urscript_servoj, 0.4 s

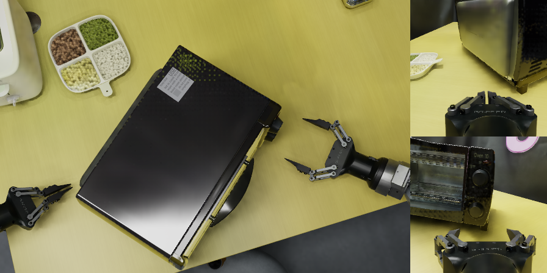R joints -61 33 -15 85 36 30 -38, 393 -143 48, 39 90 -21, 92 -37 11, 92. L joints 122 -42 -52 -92 -31 -24 55, 264 333 35, 51 -74 -44, -84 -54 -5, 6. Camera 148 35 1146, 21 1 -98, 6 -100 0
servoj([-1.0680, 0.5780, -0.2647, 1.4778, 0.6330, 0.5252, -0.6592]) # right
rq_move(25) # right
servoj([2.1229, -0.7265, -0.9115, -1.6087, -0.5416, -0.4174, 0.9649]) # left
rq_move(239) # left

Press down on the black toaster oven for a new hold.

servoj([-0.9552, 0.6252, -0.2729, 1.3535, 0.6464, 0.5466, -0.8345]) # right
rq_move(79) # right
servoj([2.2385, -0.7997, -0.9784, -1.6773, -0.5291, -0.3858, 0.9060]) # left
rq_move(185) # left
